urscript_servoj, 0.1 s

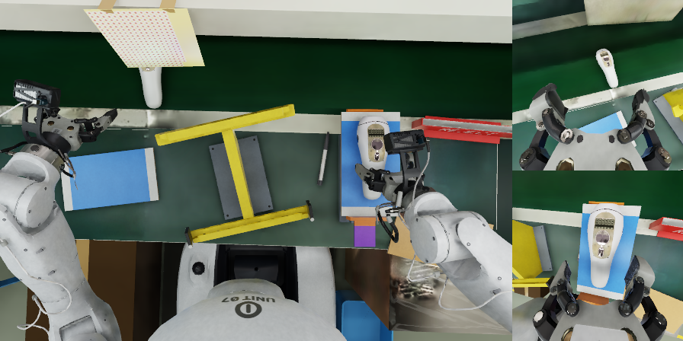R joints 53 11 -69 -138 -8 35 39, 335 -276 165, 53 19 -82, 13 -98 -14, 104. L joints 88 -76 -113 -118 58 -25 -64, 459 350 214, 80 -21 -56, -25 -97 1, 120. Camera 298 -12 962, 3 1 -100, 0 -100 -1
servoj([0.9238, 0.1921, -1.2103, -2.4043, -0.1426, 0.6045, 0.6776]) # right
rq_move(35) # right
servoj([1.5310, -1.3227, -1.9671, -2.0517, 1.0038, -0.4352, -1.1091]) # left
rq_move(0) # left

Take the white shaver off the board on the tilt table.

servoj([0.7964, -0.3528, -1.0915, -2.3340, 0.4718, 0.8912, 0.2618]) # right
